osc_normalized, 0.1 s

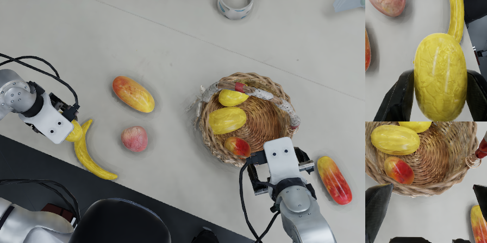R 289 -170 144, 59 29 -75, 57 -81 14, 80. L 199 244 99, -3 -39 -92, -94 33 -11, 43. Camera 113 -51 921, 22 9 -97, 37 -93 0

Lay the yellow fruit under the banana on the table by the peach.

[0.065, 0.100, -0.036, 0.029, -0.040, -0.008, -0.99, 0.000, 0.000, 0.000, 0.000, 0.000, 0.000, 1.00]
